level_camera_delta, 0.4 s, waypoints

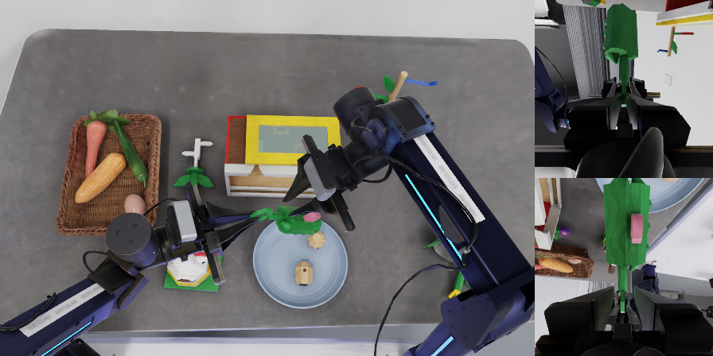R 65 632 248, -67 70 -26, 35 -1 -94, 25. L -3 634 225, 94 0 33, -33 1 94, 6. Camera 865, 4 90 43, 100 -4 0

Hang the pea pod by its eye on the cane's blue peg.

R474524492500500500501 L500500500500500500494
